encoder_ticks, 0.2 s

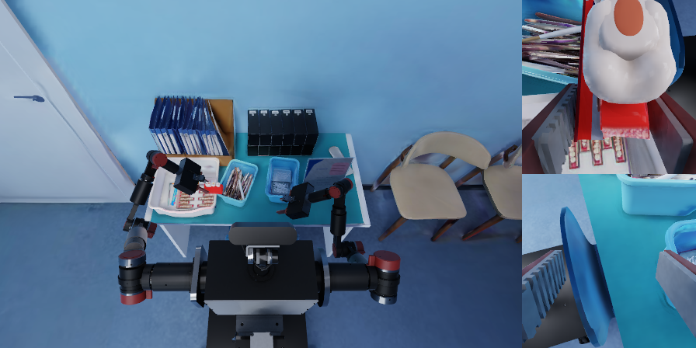R joints 132 -92 -94 -101 45 118 -40, 359 -100 215, 17 62 -77, 96 -27 0, 57. L joints -129 -72 113 -88 -70 99 58, 467 242 187, -6 -64 -76, -100 9 0, 38. Camera -188 18 1359, 53 -2 -85, -1 -100 2
3547,1005,983,895,2556,3395,1597,57,584,1232,3337,1042,1249,3176,2711,38

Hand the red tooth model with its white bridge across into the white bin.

3547,1005,983,895,2556,3395,1597,58,588,1284,3285,1090,1232,3178,2765,31
